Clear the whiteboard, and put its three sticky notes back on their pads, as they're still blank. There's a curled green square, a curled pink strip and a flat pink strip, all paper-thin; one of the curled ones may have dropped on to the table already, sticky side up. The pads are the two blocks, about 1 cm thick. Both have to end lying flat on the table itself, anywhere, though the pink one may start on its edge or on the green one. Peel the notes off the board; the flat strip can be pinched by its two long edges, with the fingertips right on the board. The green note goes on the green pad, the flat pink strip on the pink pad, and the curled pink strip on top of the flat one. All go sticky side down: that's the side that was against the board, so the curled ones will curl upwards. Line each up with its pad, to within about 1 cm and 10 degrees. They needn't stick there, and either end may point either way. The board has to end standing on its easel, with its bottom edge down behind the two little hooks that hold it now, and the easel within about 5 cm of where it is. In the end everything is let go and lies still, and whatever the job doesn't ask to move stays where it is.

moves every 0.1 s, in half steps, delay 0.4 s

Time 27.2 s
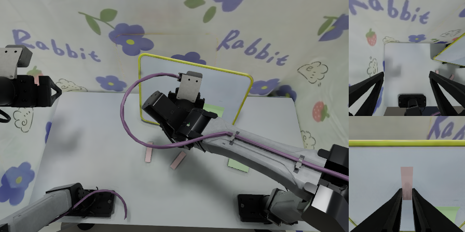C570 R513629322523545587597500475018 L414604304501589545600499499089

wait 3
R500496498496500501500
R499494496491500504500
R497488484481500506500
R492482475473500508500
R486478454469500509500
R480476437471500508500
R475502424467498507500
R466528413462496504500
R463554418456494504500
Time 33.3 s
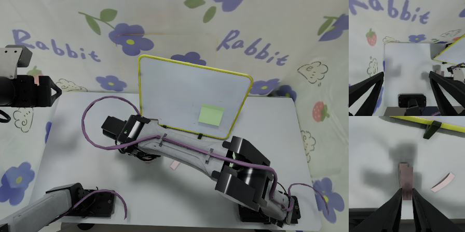C570 R477666276501600501600499493018 L414604304501589545600499499089

R492538500
R494540501
R496538499
R500542498
R503544497
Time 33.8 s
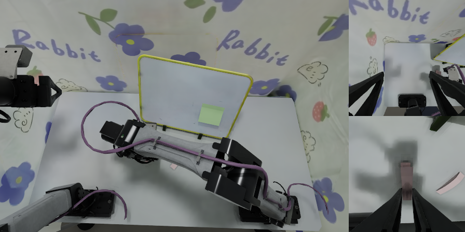C570 R476670275502600501600498492018 L414604304501589545600499499089

R505542495
R507538494499502494500
R507534494
R507532494
R507532494
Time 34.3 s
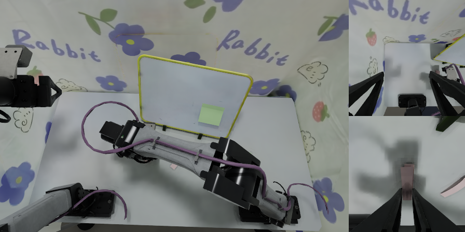C570 R474671276500600501600500492018 L414604304501589545600499499089

R507532494
R505528497
R504518499
R500504502
hold
hold
